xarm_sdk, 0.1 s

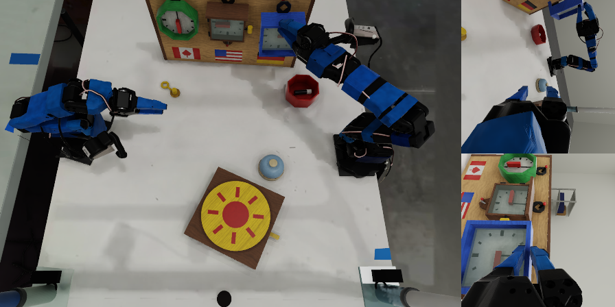R 183 -120 215, 70 71 -6, 2 6 100, 6. L 25 121 130, 13 -91 -40, -22 -42 88, 28. Camera -258 -45 623, 37 2 -93, 7 -100 0
right.set_servo_cartesian([183.4, -119.6, 215.2, 93.5, 1.6, 135.7])
right.set_gripper_position(44)
left.set_servo_cartesian([24.6, 121.1, 130.1, 114.4, -14.7, 1.8])
left.set_gripper_position(206)

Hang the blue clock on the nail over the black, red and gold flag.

right.set_servo_cartesian([188.5, -121.2, 220.3, 93.2, 1.4, 134.8])
right.set_gripper_position(0)
left.set_servo_cartesian([30.4, 131.7, 121.5, 118.4, -2.0, 8.6])
left.set_gripper_position(207)
